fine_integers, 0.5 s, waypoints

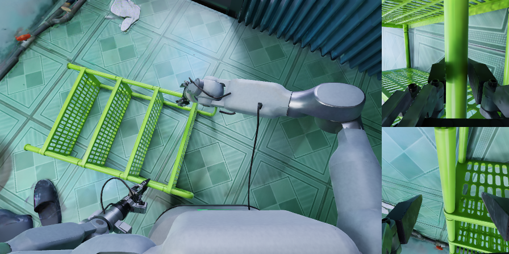R 551 154 232, 36 41 -84, -92 29 -25, 69. L 155 292 175, 58 -45 -68, -68 20 -71, 22. Camera 159 103 1103, 26 0 -97, -1 -100 0
55136,15398,23173,-15983,20176,1402,6893,15466,29249,17504,-14700,22259,-11014,2223

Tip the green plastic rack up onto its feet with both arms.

56054,16390,21082,-16020,20151,1325,5828,15471,29241,17508,-14690,22387,-11099,0
